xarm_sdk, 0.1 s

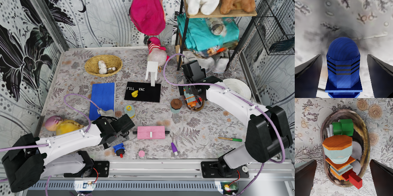R 365 -185 121, 68 -7 -73, 12 -97 20, 82. L 130 182 21, 36 13 -92, 37 -93 1, 68. Camera -117 6 852, 50 3 -86, 1 -100 -3
right.set_servo_cartesian([365.1, -184.8, 121.2, 164.6, -41.2, 17.0])
right.set_gripper_position(771)
left.set_servo_cartesian([130.4, 182.1, 20.7, 179.3, -22.6, 22.3])
left.set_gripper_position(641)

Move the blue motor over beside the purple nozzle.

right.set_servo_cartesian([365.1, -184.8, 121.2, 164.6, -41.1, 17.0])
right.set_gripper_position(769)
left.set_servo_cartesian([137.7, 188.0, 19.5, 179.6, -25.7, 23.1])
left.set_gripper_position(638)
